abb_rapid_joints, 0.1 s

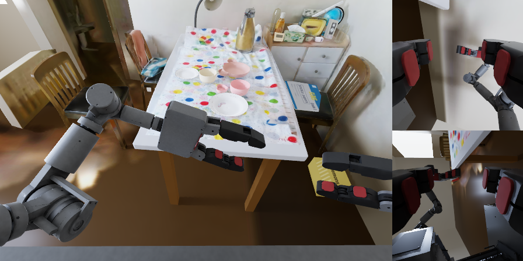R joints 97 -53 126 95 106 -100 -151, 419 -371 132, 43 85 -29, -12 -26 -96, 106. L joints -129 -106 114 -71 -70 79 -31, 502 -169 128, -15 -94 -29, -4 -29 96, 106. Torso joints 392. Base. Head 0 45. Camera 134 0 604, 71 0 -71, 0 -100 0
T_ROB_R: MoveAbsJ [97.3,-52.8,125.8,95.1,105.6,-100.3,-151.0], vmax, fine, tool0;
T_ROB_R: g_MoveTo 106.0;
T_ROB_L: MoveAbsJ [-129.2,-105.7,114.2,-71.2,-69.8,78.5,-31.3], vmax, fine, tool0;
T_ROB_L: g_MoveTo 106.0;
Set_torso [391.6];
Set_base [0.0,0.0,0.0];
Set_head [0.0,45.0];

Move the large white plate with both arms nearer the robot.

Set_base [9.4,-1.6,0.4];
Set_head [0.0,44.9];
